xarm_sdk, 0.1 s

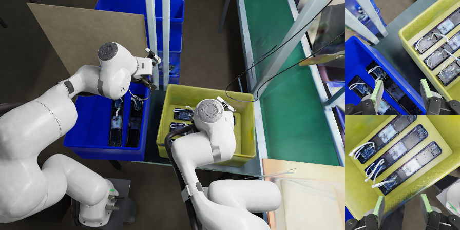R 249 -168 336, 28 -11 -95, -61 -79 -9, 59. L 454 101 352, 34 -26 -90, -63 -78 -2, 60. Camera -134 -47 1148, 48 2 -88, 9 -100 2
right.set_servo_cartesian([249.4, -168.4, 336.1, -174.5, -16.6, -39.3])
right.set_gripper_position(588)
left.set_servo_cartesian([453.7, 101.1, 352.3, -179.0, -25.2, -39.5])
left.set_gripper_position(599)

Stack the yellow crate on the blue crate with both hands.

right.set_servo_cartesian([236.0, -163.0, 326.6, -174.1, -14.6, -46.6])
right.set_gripper_position(593)
left.set_servo_cartesian([476.0, 53.3, 349.7, -179.4, -25.6, -46.1])
